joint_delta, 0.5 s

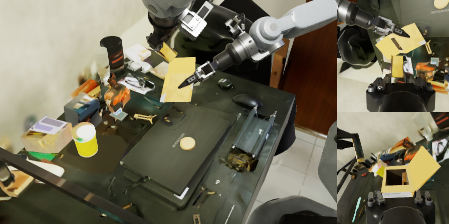R joints -32 39 -30 110 102 -10 15, 495 -14 131, 60 65 -47, 24 -71 -66, 64. L joints 107 67 -59 -101 10 -16 2, 551 14 276, 35 -48 -81, 19 88 -44, 31. Camera 159 675 771, 35 -63 -70, -87 -49 0

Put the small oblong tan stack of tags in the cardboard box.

R500500500500500500500459 L585568468602932487276469
